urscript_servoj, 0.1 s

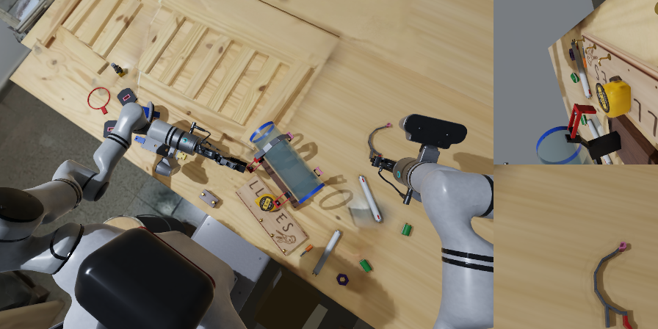R joints 58 69 -123 -63 -100 -72 188, 495 -263 104, 33 11 -94, 29 -96 -1, 12. L joints -12 -112 82 59 78 88 34, 297 52 74, 16 -97 -18, 27 22 -94, 64. Camera 228 -95 763, 11 19 -97, 54 -84 -10
servoj([1.0129, 1.2040, -2.1384, -1.1042, -1.7395, -1.2503, 3.2754]) # right
rq_move(208) # right
servoj([-0.2101, -1.9602, 1.4246, 1.0215, 1.3535, 1.5404, 0.5953]) # left
rq_move(1) # left

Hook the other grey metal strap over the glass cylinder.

servoj([1.0229, 1.2135, -2.1422, -1.0891, -1.7427, -1.2515, 3.2696]) # right
servoj([-0.2124, -1.9602, 1.4246, 1.0171, 1.3531, 1.5404, 0.5987]) # left
rq_move(0) # left
